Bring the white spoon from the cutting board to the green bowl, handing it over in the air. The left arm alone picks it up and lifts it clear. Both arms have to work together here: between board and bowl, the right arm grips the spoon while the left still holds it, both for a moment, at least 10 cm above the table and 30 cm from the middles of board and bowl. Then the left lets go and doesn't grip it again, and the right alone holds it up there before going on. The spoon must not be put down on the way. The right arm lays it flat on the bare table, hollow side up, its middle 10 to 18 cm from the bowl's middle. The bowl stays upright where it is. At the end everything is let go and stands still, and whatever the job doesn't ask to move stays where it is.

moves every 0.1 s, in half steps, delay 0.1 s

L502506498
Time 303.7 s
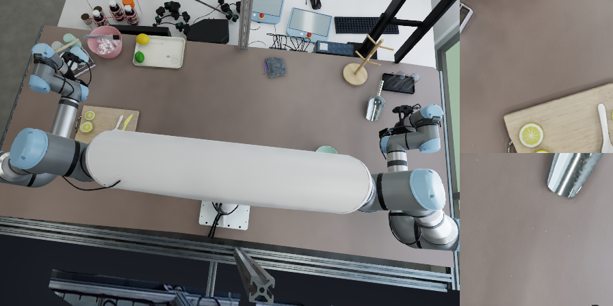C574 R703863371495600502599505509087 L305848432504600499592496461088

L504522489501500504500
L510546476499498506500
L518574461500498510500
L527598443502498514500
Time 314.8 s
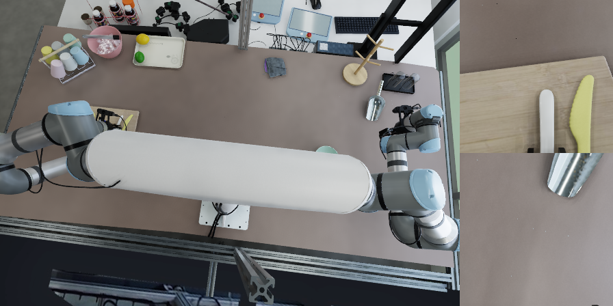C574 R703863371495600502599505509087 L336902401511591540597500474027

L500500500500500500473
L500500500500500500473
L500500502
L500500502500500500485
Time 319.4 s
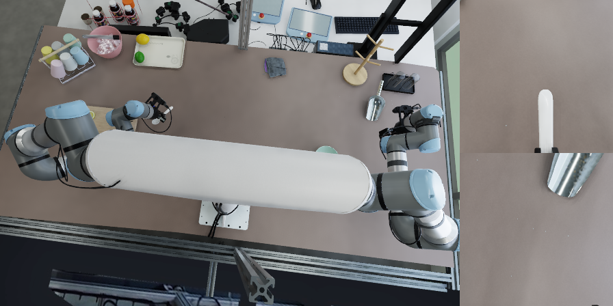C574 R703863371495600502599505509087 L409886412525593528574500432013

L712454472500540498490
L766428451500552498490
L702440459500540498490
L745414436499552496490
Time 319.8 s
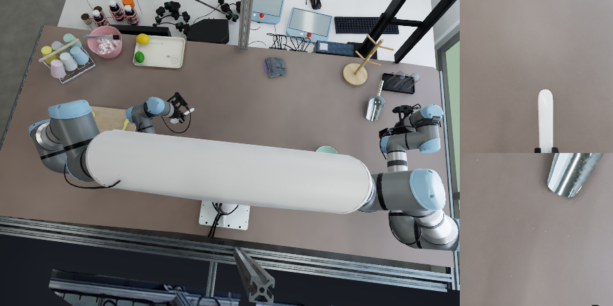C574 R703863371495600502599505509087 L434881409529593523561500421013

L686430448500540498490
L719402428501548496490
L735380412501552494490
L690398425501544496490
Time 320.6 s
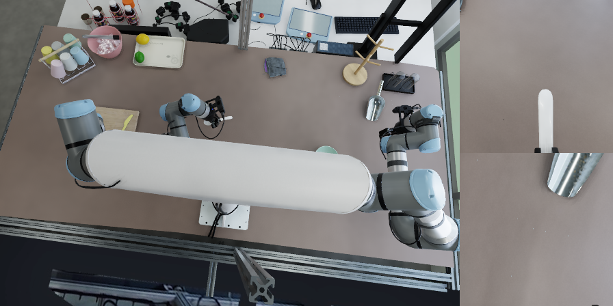C574 R703863371495600502599505509087 L487858392539592509525499403013

L581434450501522496490
L550460470500512498490
L528478483500506498490
L515488492
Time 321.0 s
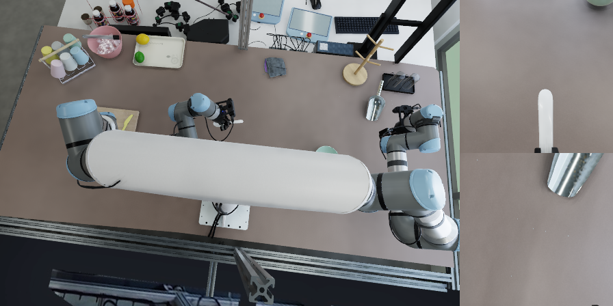C574 R703863371495600502599505509087 L498849385541591506515500401013

L509494494
L505496495
L504496497
L502498498
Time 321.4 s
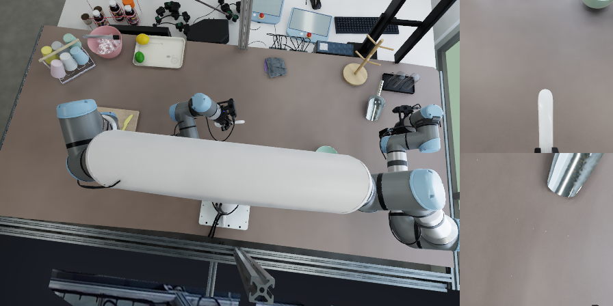C574 R703863371495600502599505509087 L499848385542591505514499401013

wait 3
R485498519502494500500
R436496567506476501500
R354494635511448502500
R242494700517416505500
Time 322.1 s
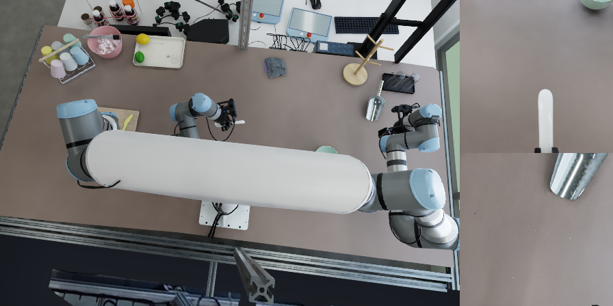C574 R701863374495600502599505512087 L500848384542591505514499401013

R267494673515424506500
R314496627513442506500
R233498638516424512500
R287498601514442510500
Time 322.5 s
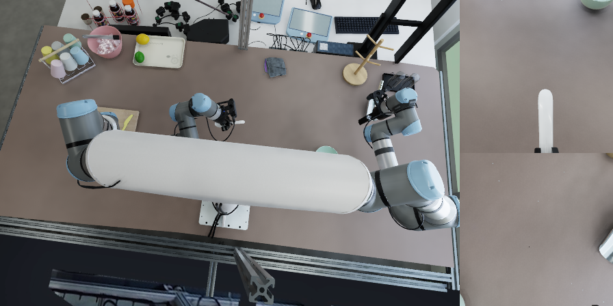C574 R675862394492599506591505541087 L500848384542591505514499401013

R147496622519412519500
R209496590517428516500
R273496563512446512500
R163490548518424521500
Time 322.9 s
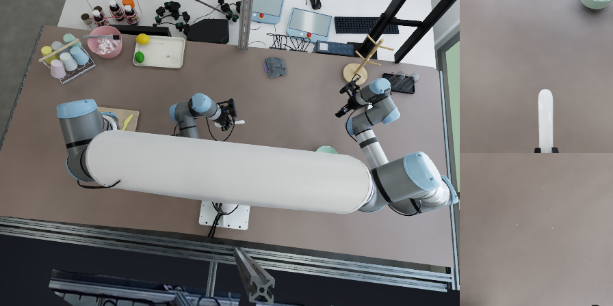C574 R642862408484598509574506567087 L499848384542591505514499401013

R232490531513440518500
R283492521511452516500
R169478495515430528500
R233482488512444522500
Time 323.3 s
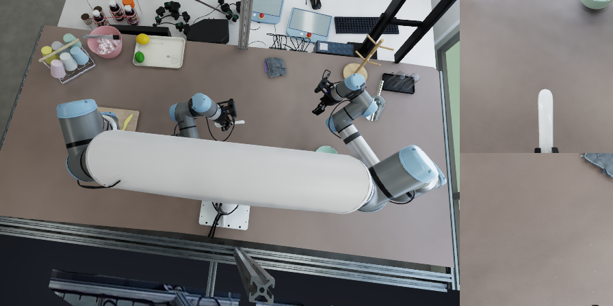C574 R614861412475597509557507582087 L499848384542591505514499401013

R283484486509454519500
R184466448513434530500
R249470451510448525500
R297474458509458521500
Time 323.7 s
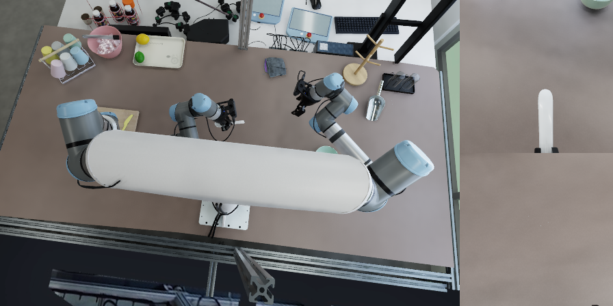C574 R579859411463593506534507594087 L499848384542591505514499401013

R223454417511444531500
R282460430508456525500
R213438390512442535500
R279448408508456527500
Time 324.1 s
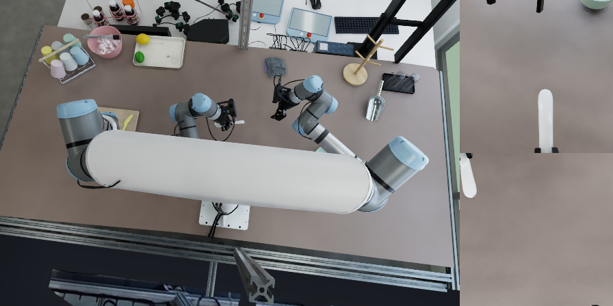C574 R549855403453588501513506599087 L499848384542591505514499401013

R266438390509452531500
R306444402506460527500
R358456426505470521500
R409470450504480514500
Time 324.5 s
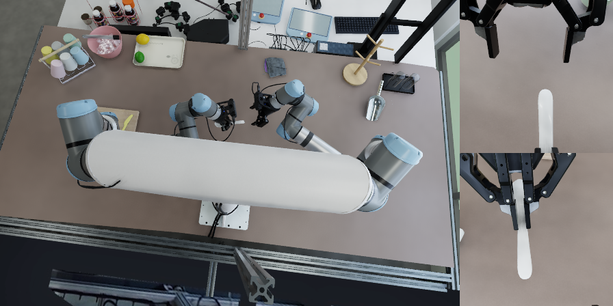C574 R522849391443582494493503600087 L499848384542591505514499401013

R451482471501490508500
R475490484501494504500
R487494492
R493496495
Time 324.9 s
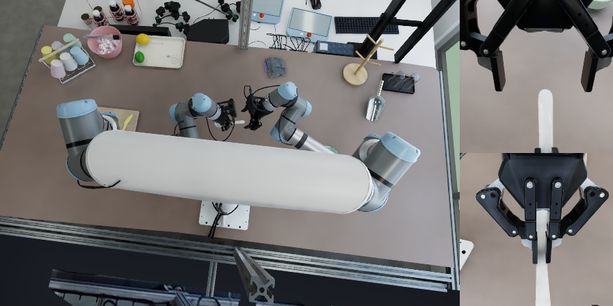C574 R514846387440580491487501599087 L499848385542591505514499401013

R495496497
hold
hold
hold
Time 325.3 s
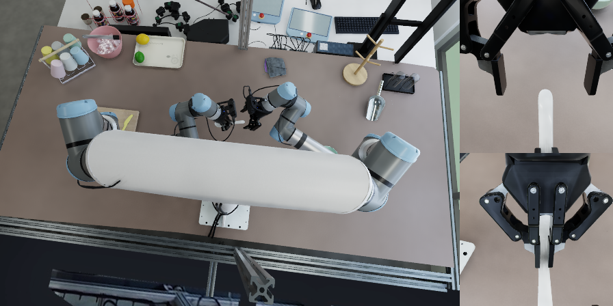C574 R513846386440579491486501599087 L499848385542591505514499401013

hold
hold
R500504502500502500460
R498508500500502500460
R494510501500502500460
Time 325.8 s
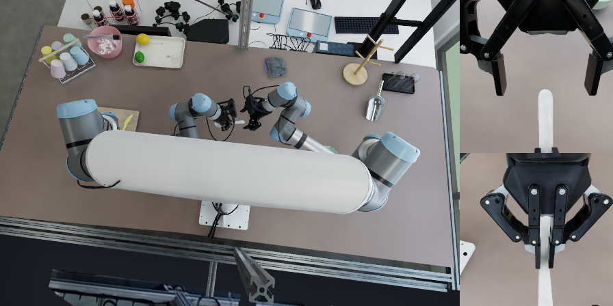C574 R513845386440579491486501599087 L499848385542591505514499401013

R494512499
R494514499500500500468
R494512499500500500483
R494512499500500500493
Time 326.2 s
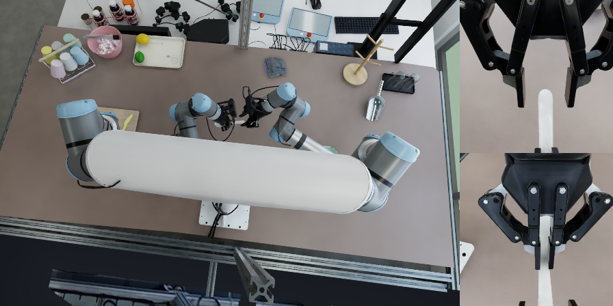C574 R512846386439579491486501599047 L499848385542591505514499401013

R494510499500500500493
R494510499
R494508499
R494508499
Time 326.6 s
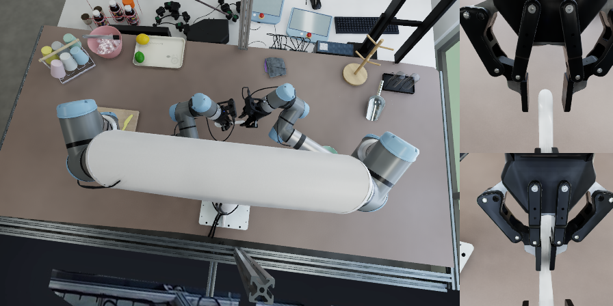C574 R511847386439579491486501599040 L499848385542591505514499401013

R494508499
R494508499
R494510499
R494510499
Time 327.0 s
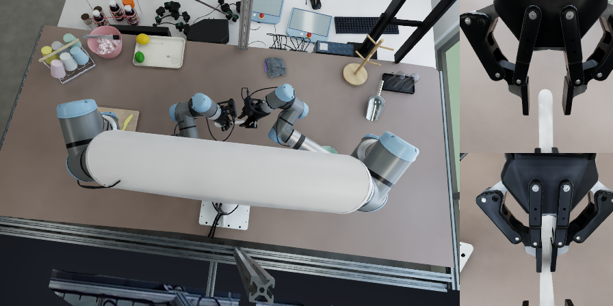C574 R511848385439579491486501599040 L499848385542591505514499401013

R494510499
R496508501
R496506501
R498504500
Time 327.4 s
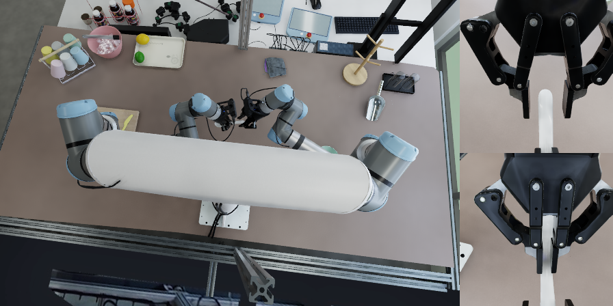C574 R510849385439579491486501599040 L499848385542591505514499401013

R498504500
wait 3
R500500500500500500460
R500498500500500500460
R500498500500500500460
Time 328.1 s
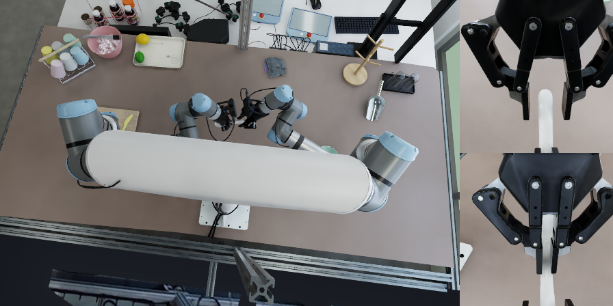C574 R510849385439579491486501599040 L499848385542591505514499401013

hold
R500498500500500500475
R500498500500500500484
R500498500500500500484
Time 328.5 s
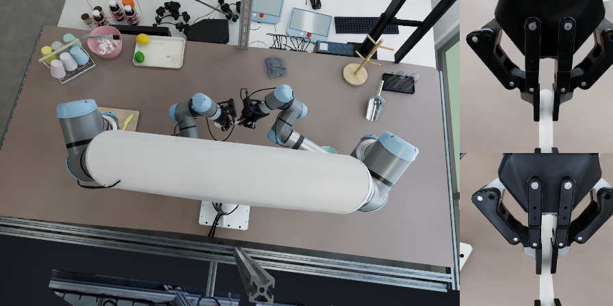C574 R510849385440579491486501599017 L499848384542591505514499401013

R500498500500500500484
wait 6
L500500500500500500540
L500500500500500500540
L500498500500500500540
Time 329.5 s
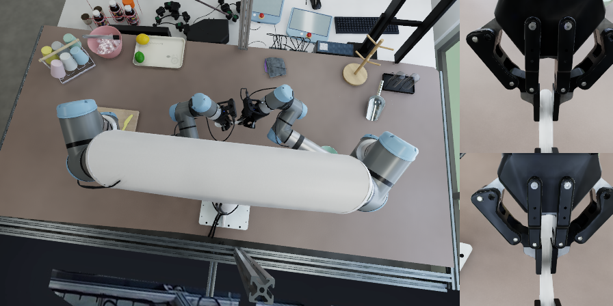C574 R510849385440579491486501599017 L500848385542591505514499401013

L500498500500500500540
L496486499500500500540
L489476498500500500540
L485464496500502500537
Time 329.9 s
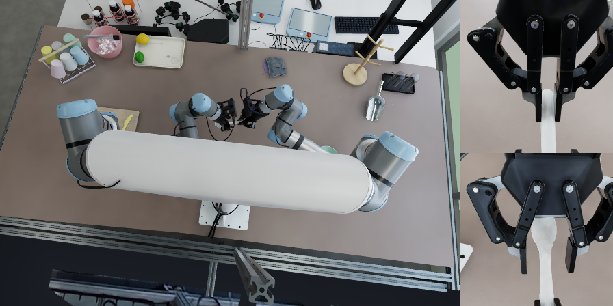C574 R510849385439579491486501599017 L499848385542591506514500401052

L483458495500502500534
L481460497500502500527
L481460497500500500515
L479460497
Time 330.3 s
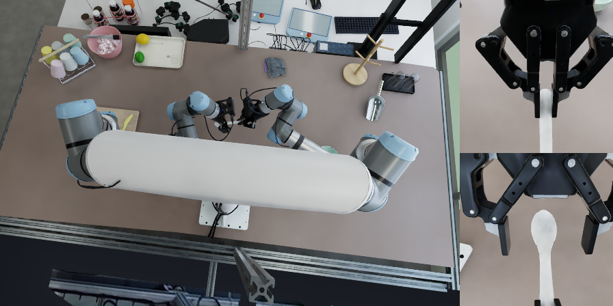C574 R510849385439579491486501599017 L498843384542591505514500401086

L479458495
L477456496
L479458495
L483468497
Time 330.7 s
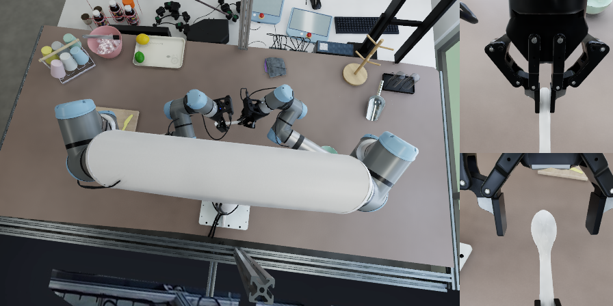C574 R510849385439579491486501599017 L495838384542591506514500401087

L488480498
L492488499
L496494499
hold
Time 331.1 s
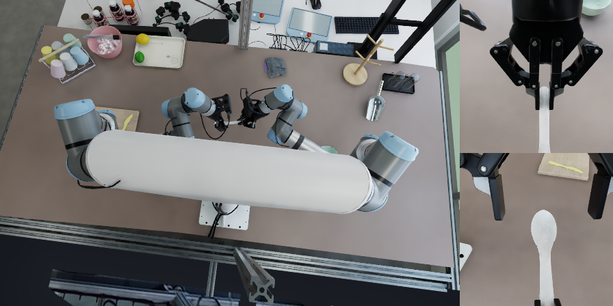C574 R510849385440579491486501599017 L494835384542591506514500401087

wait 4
R509506505
R529522520500502500490
R565548540500506498490
R612578567501512496490
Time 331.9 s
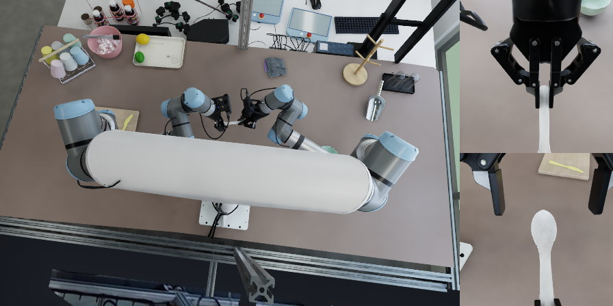C574 R511850386439579491486501599017 L494835384542591506514500401087

R666608587501518496490
R721634600501522494490
R687608579501518496490
R729618579499522496490
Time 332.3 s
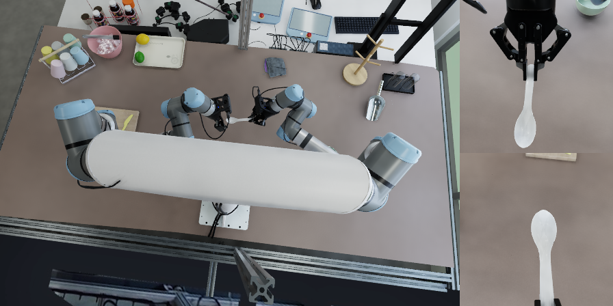C574 R524860394440580494491501600017 L493835384542591506514500401087

R675586553500516498490
R727600551499520496490
R782612542499524496490
R738590531499520496490
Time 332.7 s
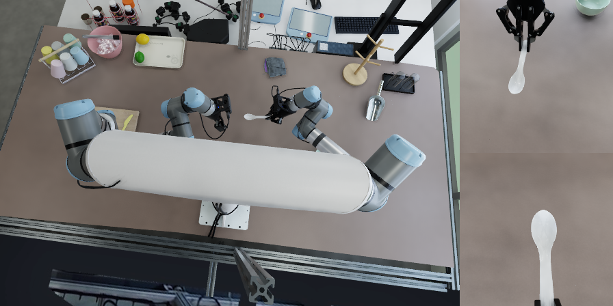C574 R552875403441581499500501600017 L494835384542591506514500401087

R788598514499524496490
R715568504500518498490
R763574484502522498490
R700554482502516498490
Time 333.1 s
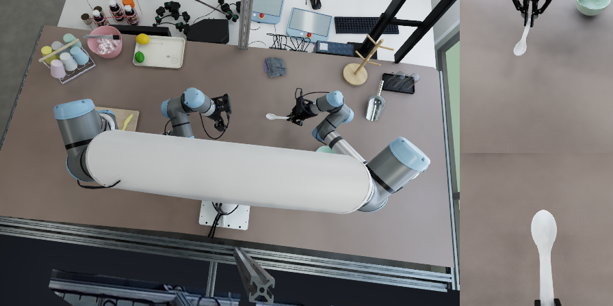C574 R580885406443582504508501600017 L494835384542591506514500401087

R749560460502520498490
R781560434500522498490
R731548440500518498490
R748546419500520500490
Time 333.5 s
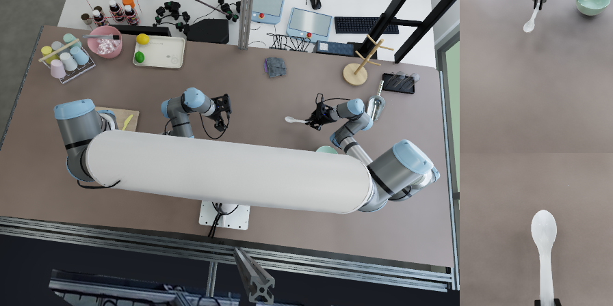C574 R612893401444582509517501599017 L494835384542591506514500401087

R742538402500520500490
R688528419500516500490
R678524413500516500490
R651518417500514500490
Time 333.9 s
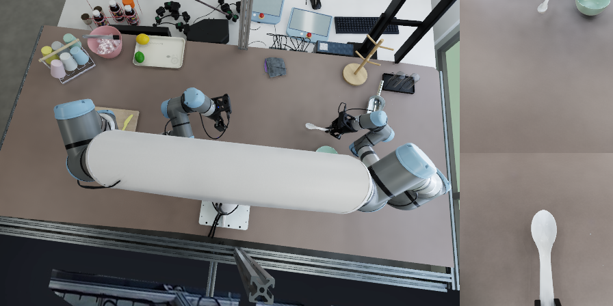C574 R640898392445583513524501597017 L494835384542591506514500401087

R620512430500512500490
R585508450500508500490
R552504469
R528502483
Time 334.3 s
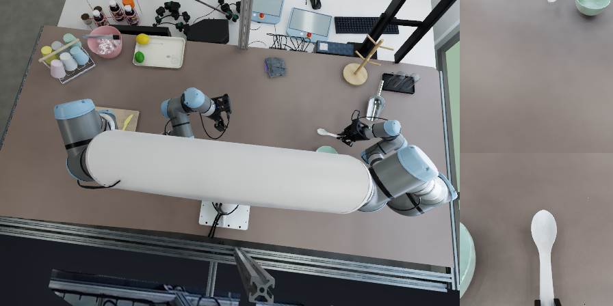C574 R655900383446583516529501596017 L494835384542591506514500401087

R515500492
R508500497
R504500499
hold
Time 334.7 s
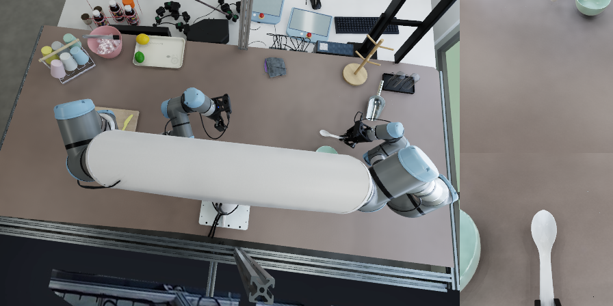C574 R658900381446583516530501596017 L494835384542591506514500401087

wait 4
R498504502
R498508502
R498512502
R498514500
R498516500
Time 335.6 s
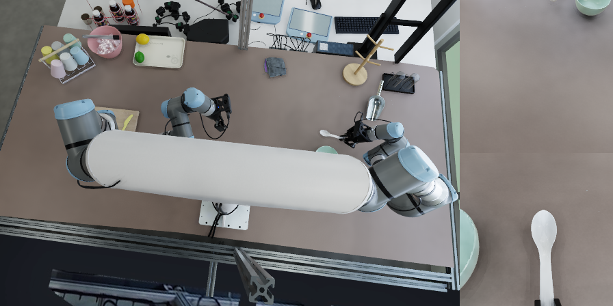C574 R658901382446583516530501595017 L494835384542591506514500401087

R498516498
R498514498
R500512498
R500512500
